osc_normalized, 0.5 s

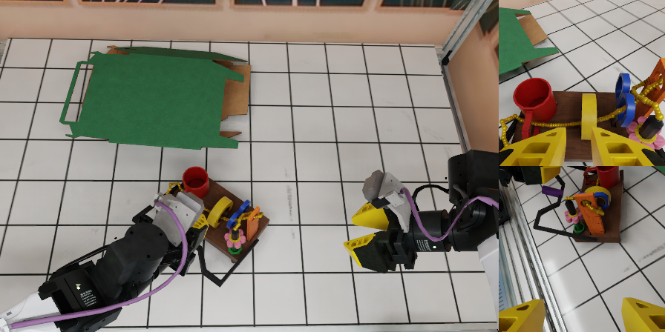R 193 -205 227, 18 76 -63, 86 -43 -29, 50. L 245 50 162, 72 -51 -48, -58 -81 -1, 17. Camera 1 -4 859, 44 -5 -90, -3 -100 5

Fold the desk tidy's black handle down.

[0.000, 0.000, 0.000, 0.000, 0.000, 0.000, -0.07, -0.201, 0.163, -0.127, -0.049, -0.067, -0.015, 0.13]
